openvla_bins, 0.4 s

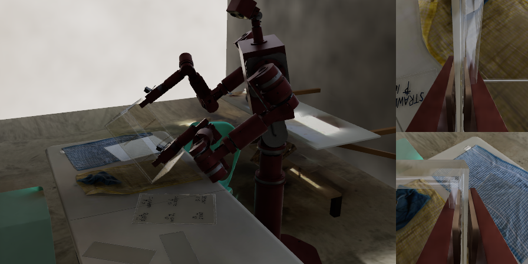R -259 -129 2227, -74 53 40, 26 -32 91, 2. L -180 134 2031, -70 59 41, 27 -32 91, 3. Base. Head 22 60. Camera 951, 0 -94 -34

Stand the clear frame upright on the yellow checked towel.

127 120 115 136 97 150 0 126 132 133 135 96 150 0 128 128 128 128 128
